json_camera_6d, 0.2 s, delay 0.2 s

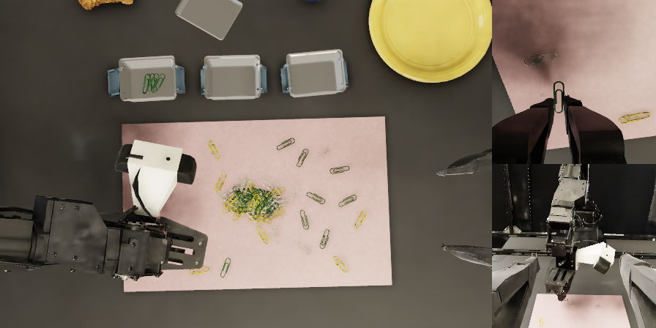R 187 40 534, -100 1 -7, -2 -100 5, 62. L -127 104 822, -3 7 100, 98 18 2, 6. Camera 862, -2 -7 -100
{"right": {"position": [0.187, 0.040, 0.534], "rotation": [0.067, -0.050, -0.996, -0.018, -0.999, 0.049], "gripper": 0.062}, "left": {"position": [-0.127, 0.104, 0.822], "rotation": [0.182, -0.981, 0.073, 0.983, 0.184, 0.019], "gripper": 0.006}}

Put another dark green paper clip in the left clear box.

{"right": {"position": [0.187, 0.040, 0.534], "rotation": [0.067, -0.051, -0.996, -0.018, -0.999, 0.049], "gripper": 0.062}, "left": {"position": [-0.123, 0.033, 0.792], "rotation": [-0.008, -0.998, 0.070, 1.000, -0.008, 0.004], "gripper": 0.003}}
